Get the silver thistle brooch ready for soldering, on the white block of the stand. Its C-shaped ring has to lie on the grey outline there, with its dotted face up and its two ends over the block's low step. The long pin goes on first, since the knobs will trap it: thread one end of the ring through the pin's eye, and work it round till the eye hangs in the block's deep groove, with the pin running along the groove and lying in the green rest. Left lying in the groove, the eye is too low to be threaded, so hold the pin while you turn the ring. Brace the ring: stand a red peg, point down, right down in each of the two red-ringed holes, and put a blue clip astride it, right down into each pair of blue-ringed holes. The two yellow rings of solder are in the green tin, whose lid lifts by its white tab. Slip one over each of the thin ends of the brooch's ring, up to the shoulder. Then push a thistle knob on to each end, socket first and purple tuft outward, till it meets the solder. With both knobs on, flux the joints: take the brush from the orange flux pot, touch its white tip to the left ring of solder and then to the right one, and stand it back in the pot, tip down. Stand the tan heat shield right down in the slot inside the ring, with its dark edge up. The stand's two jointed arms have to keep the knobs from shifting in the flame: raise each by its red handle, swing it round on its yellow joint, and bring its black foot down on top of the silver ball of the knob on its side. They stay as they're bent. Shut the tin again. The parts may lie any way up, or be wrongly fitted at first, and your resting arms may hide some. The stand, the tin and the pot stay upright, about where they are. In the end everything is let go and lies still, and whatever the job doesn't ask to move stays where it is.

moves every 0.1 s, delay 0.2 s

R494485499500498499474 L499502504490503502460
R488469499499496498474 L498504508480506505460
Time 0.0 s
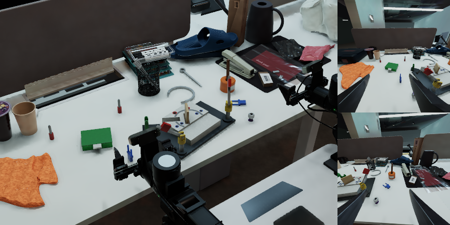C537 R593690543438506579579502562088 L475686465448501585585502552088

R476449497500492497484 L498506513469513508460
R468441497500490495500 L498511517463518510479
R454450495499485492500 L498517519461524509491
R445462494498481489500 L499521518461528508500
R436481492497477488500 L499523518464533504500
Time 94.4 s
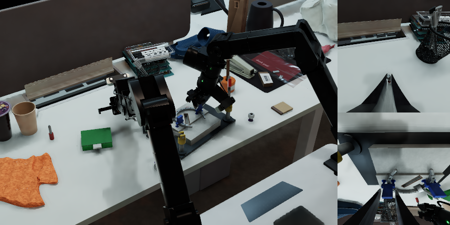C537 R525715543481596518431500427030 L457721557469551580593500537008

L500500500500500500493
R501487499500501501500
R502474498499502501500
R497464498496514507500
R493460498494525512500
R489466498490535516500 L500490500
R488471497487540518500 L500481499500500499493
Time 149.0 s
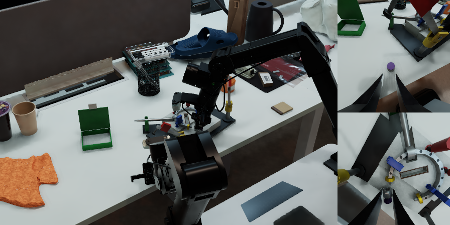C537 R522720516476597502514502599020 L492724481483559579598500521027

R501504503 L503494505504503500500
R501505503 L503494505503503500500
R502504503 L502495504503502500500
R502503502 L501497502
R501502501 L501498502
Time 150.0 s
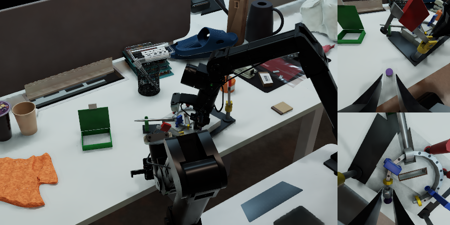C537 R521721517477597503514500599020 L493723483485556582598500518027

L500499500500497499505
L498506503500497500500
L497514506
R499500502 L497516509
R498500502 L496513511
R498500501 L497505507
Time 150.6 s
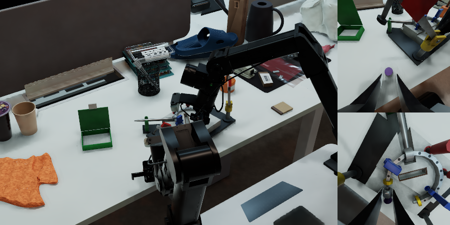C537 R521721517477597503514500599020 L493728484484558580598500520031

R498500501 L498499504
R497500501
R497499500
R497500500
R497500500
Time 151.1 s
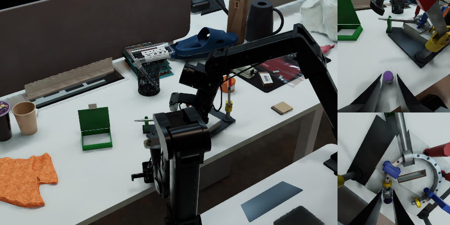C537 R520721518477597504515499599020 L492729486483556581598500520031

R495499500
R493499501
R495500500
R497500499
hold
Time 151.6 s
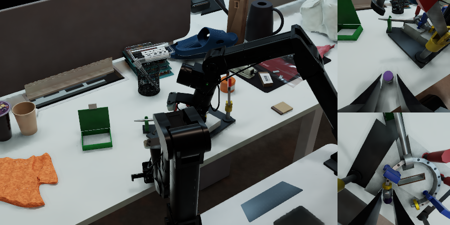C537 R518721518478597504515499599020 L492729486483556581598500520031

hold
R497500500500501500490 L500500500500500500479
R495500500500503500490 L500500500500500500479
R497500500500503500490 L500500500500500500488
L500500500500500500491
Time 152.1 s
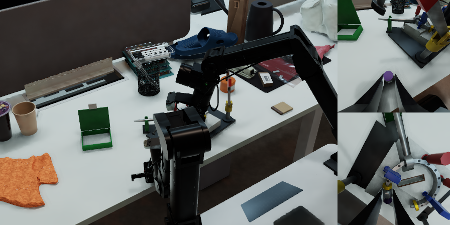C537 R517721519478597504516499599020 L492729486483556581598500520021

L500500500500500500490
L500500500500500500490
L500490500
L500481500
L501478500
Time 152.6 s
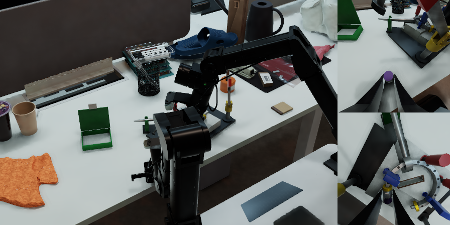C537 R517721519478597505517499598020 L492728486483555582598500521021

L501482498497500499490
L501491497497500499490
L501499498
L501502498
hold
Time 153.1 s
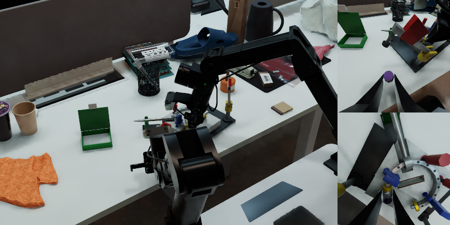C537 R517721519478597505517499598020 L492720486483556581598500521021

hold
hold
hold
hold
hold
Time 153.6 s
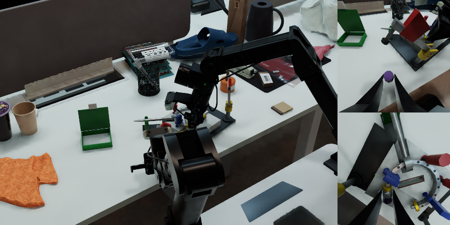C537 R517721519478597505517499598020 L492720486483556581598500521021

hold
hold
R500500500499500500514 L504484500497506508490
R500500500499500500509 L509468499494513516490
R500500500500500500506 L515455499489521526490
R499498501 L519455496484526533490
